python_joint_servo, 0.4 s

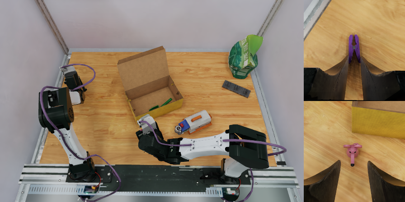R joints 79 91 46 5 42 27, 168 52 80, 75 44 -50, 52 -85 4, 49. L joints 13 114 55 27 -13 -8, 468 452 19, 75 41 -52, 48 -88 0, 20. Camera -162 10 956, 50 2 -87, 1 -100 -1
right.servo_j([1.386, 1.596, 0.802, 0.083, 0.727, 0.478])
right.gripper.move(0.049)
left.servo_j([0.230, 1.981, 0.951, 0.476, -0.227, -0.134])
left.gripper.move(0.020)

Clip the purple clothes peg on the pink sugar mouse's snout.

left.servo_j([0.227, 1.941, 0.943, 0.459, -0.230, -0.134])
left.gripper.move(0.018)
